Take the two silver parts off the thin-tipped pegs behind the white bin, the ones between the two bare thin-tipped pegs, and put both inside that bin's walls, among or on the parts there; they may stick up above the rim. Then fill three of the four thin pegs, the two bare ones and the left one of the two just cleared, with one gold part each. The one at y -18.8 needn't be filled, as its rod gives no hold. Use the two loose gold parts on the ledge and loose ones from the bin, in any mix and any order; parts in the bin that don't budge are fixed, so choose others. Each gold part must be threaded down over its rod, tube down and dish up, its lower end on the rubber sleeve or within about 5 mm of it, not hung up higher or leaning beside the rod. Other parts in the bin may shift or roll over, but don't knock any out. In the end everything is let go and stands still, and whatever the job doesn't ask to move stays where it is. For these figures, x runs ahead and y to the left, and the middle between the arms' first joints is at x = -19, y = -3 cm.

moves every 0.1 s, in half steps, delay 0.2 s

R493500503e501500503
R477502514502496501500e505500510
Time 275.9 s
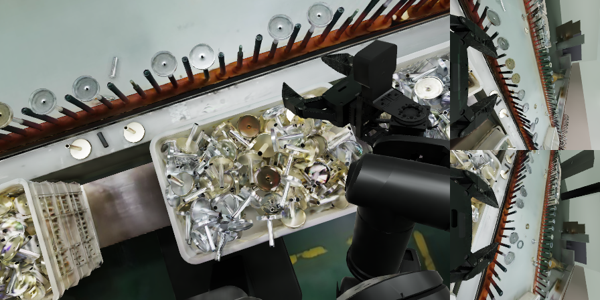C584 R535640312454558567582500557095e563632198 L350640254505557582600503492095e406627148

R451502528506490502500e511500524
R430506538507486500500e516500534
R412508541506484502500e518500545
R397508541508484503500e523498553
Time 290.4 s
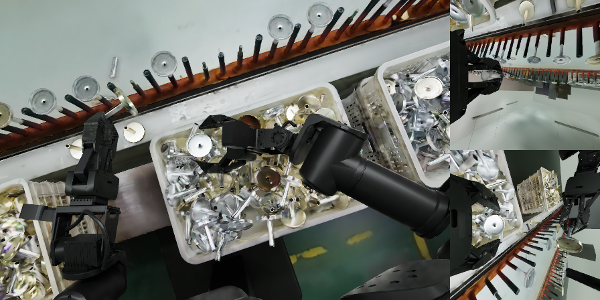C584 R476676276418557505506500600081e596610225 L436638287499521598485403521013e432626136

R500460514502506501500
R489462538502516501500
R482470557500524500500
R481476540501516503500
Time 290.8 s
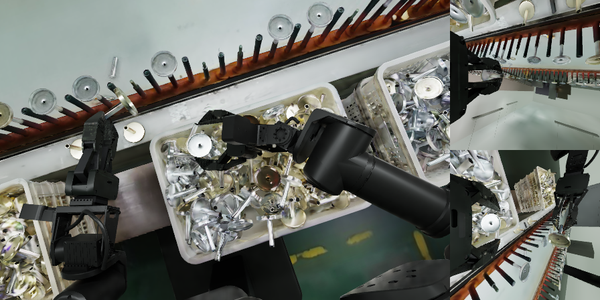C584 R477670278419557509510499599081e597609226 L436638287499521598485403521013e432626136

R478476545502516504500
R478484560502524501500
R473478561501522503500
R471476560501522503500
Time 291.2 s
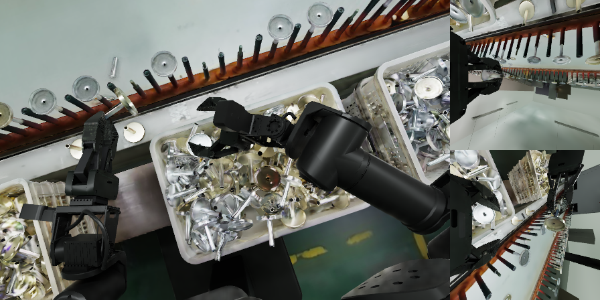C584 R474668288421558521525499597081e592613226 L436638287499521598485403521013e432626136

R473478571501526503500
R472478563502524504500
R473478564502524504500
R474480562501524503500
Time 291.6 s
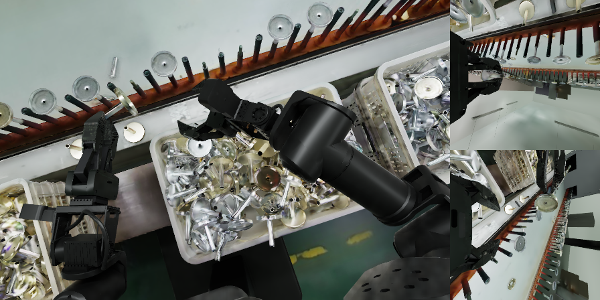C584 R469664302427558536543499590081e582621229 L436638287499521598485403521013e432626136

R475480558501522503500
R482484536501512503500
R484488528501510503500
R489492531500512500500
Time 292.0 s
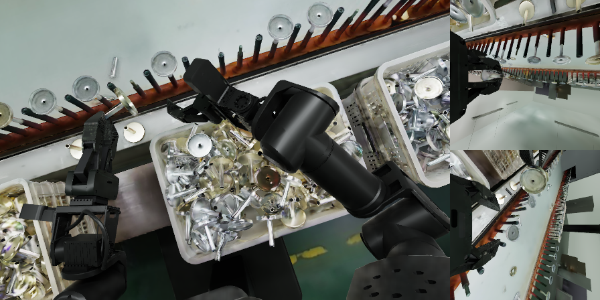C584 R465661312432557546555499584081e572627231 L436638287499521598485403521013e432626136

R486490529499512502500
R488490526501510503500
R491492521501508503500
R494494517500506500500
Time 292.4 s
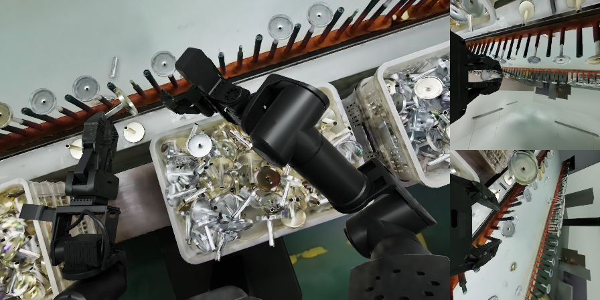C584 R464661317435557550561499579081e567629232 L436638287499521598485403521013e432626136

R495494516
R493494515500504500500
R496498514500506500500
R494496513
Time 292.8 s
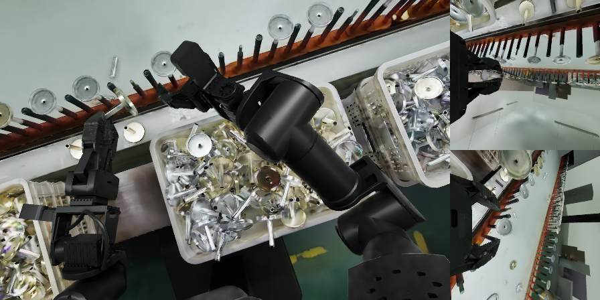C584 R463660320437557553564499577081e563630233 L436638287499521598485403521013e432626136

R496496509502504501500
R498498506
hold
hold
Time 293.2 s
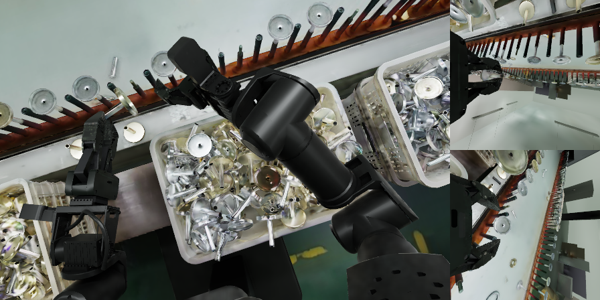C584 R462659322439557555566499575081e561630233 L436638287499521598485403521013e432626136

hold
R490514508
R481522514
R479522515
R481514514
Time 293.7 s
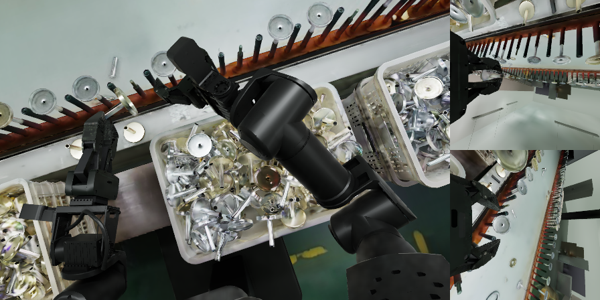C584 R461662323439557555567499575081e560631234 L436638287499521598485403521013e432626136

R485512512497500501500
R486508510
R487504509
R490504505
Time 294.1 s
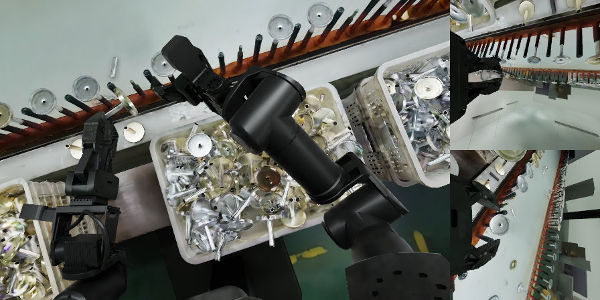C584 R458665326439557555567500574081e557631236 L436638287499521598485403521013e432626136

R491504506e503494514
R491506506e503494514
R496506509
R498502506501500498468
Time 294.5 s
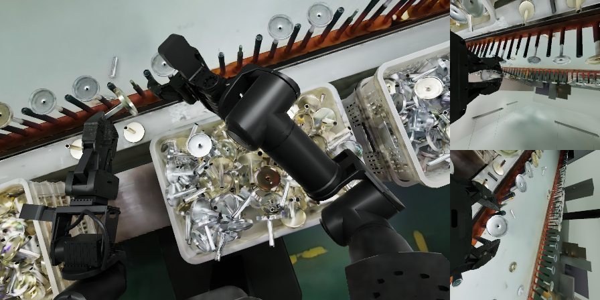C584 R456666327438557554566501575081e556630237 L436638287499521598485403521013e432626136

R498500503501500498468
R499498502500500500474
R499498502500498500487
R499498502500498500487
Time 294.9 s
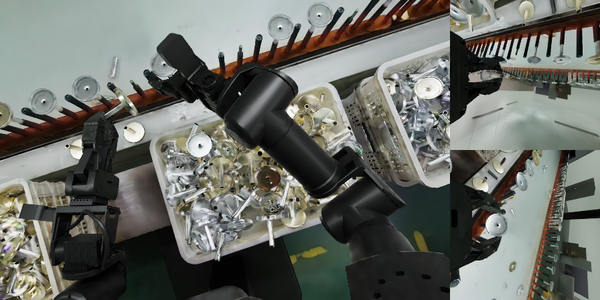C584 R456667327439558555567500575064e556630238 L436638287499521598485403521013e432626136

R499498502500500500487
hold
R499494502
R500490500
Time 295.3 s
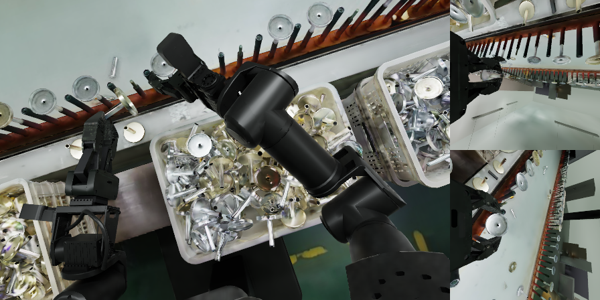C584 R456667327439558554566500575064e556630238 L436638287499521598485403521013e432626136

R500480500
R499470502
R498460503
R498454503
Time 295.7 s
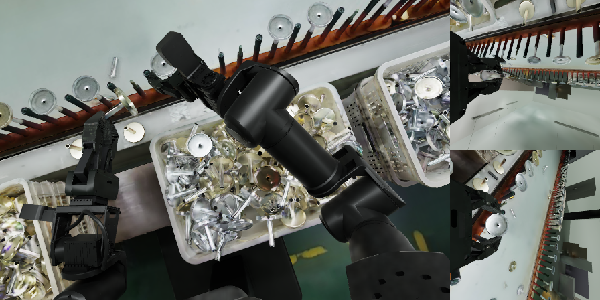C584 R456664327439558554566500575064e556630239 L436638287499521598485403521013e432626136

R498450496503498502490
R499450490503496502490
R505462463501488503490e529492502
R512470444502484501490e548488495
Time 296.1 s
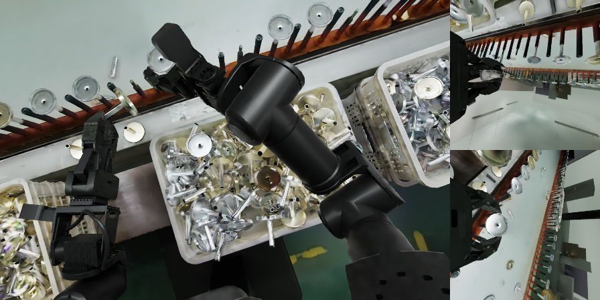C584 R456656325438558553565500576064e557629240 L436638287499521598485403521013e432626136

R515488455501488498490
R514500449501488498490
R515504436500484500490
R516508424498480499490
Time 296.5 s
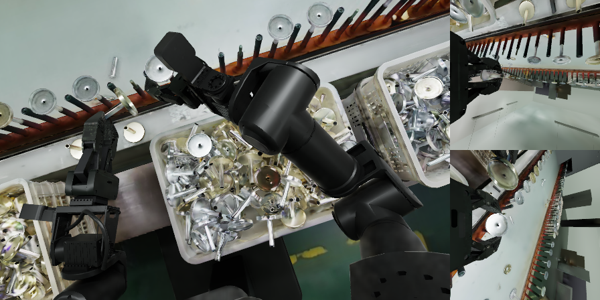C584 R457652317433557548559500581064e563628239 L436638287499521598485403521013e432626136

R511508453499488497490
R511508453500488500490
R511506435500484500490
R519512422499480497490
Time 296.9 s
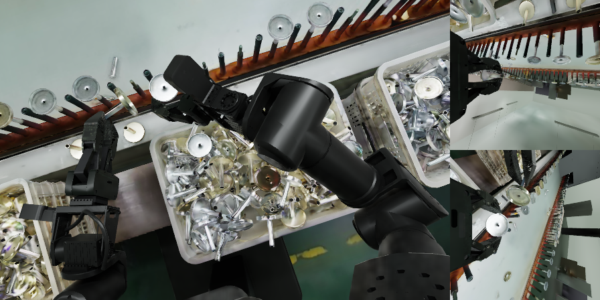C584 R459652305428556540549500587064e572625235 L436638287499521598485403521013e432626136

R511506450498488499490
R514510452499488497490
R512506437500484500490
R517508423500480500490
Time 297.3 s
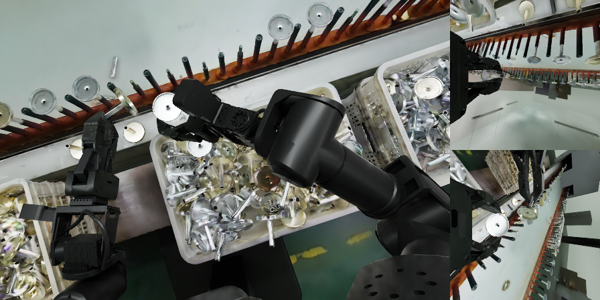C584 R462654294425557533541500591064e579622232 L436638287499521598485403521013e432626136

R512510448499488497490
R513514451499488497490
R511512438500482500490
R515518429498482499490
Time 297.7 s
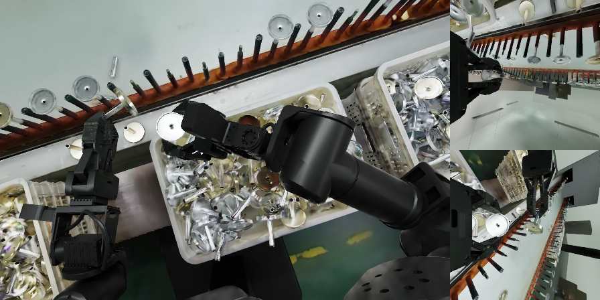C584 R463655283422557526531500595064e587618229 L436638287499521598485403521013e432626136

R513516451499488497490
R508518462498490499490
R506520468500490500490
R509524468498490499490
